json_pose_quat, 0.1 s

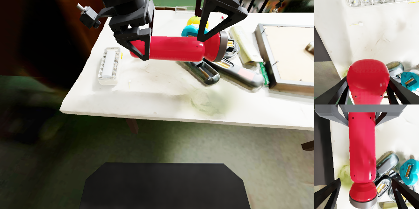R 500 -61 171, 4 29 -96, 100 -8 1, 84. L 501 54 111, -3 -25 -97, 100 -7 -1, 56. Base. Camera 218 26 326, 51 0 -86, 0 -100 0
{"right": {"position": [0.500, -0.061, 0.171], "rotation": [0.095, -0.727, -0.671, -0.113], "gripper": 0.084}, "left": {"position": [0.501, 0.054, 0.111], "rotation": [0.084, 0.726, 0.676, -0.096], "gripper": 0.056}, "base": [0.000, 0.000, 0.000]}

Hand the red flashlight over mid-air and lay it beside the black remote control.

{"right": {"position": [0.498, -0.054, 0.153], "rotation": [0.096, -0.726, -0.671, -0.111], "gripper": 0.085}, "left": {"rotation": [0.084, 0.725, 0.677, -0.095], "gripper": 0.016}}
